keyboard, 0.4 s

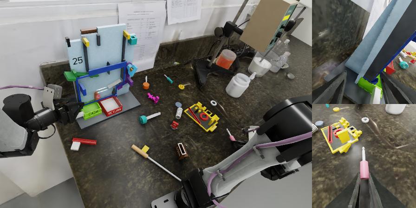R 434 556 343, -8 59 80, 99 0 10, 14. L -197 536 430, 55 18 81, 81 -34 -48, 60. Camera 597, 15 74 66, 98 -20 0

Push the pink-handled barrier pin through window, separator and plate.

R> a31 r66 w34 i1 q3 j1 x14 L> x1
